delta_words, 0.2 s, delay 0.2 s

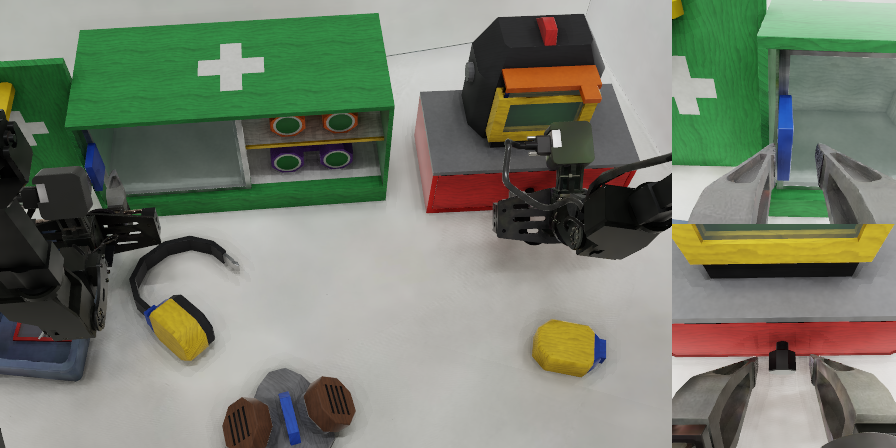R 259 779 548, -4 71 70, 100 1 5, 47. L -282 706 529, -10 19 98, 100 0 10, 25. Camera 826, 0 83 55, 100 0 0

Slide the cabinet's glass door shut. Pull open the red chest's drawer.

R left 1 down 2 away 2 tipaway 0 close 43 L right 67 up 3 away 10 tipaway 1 cw 1 close 1
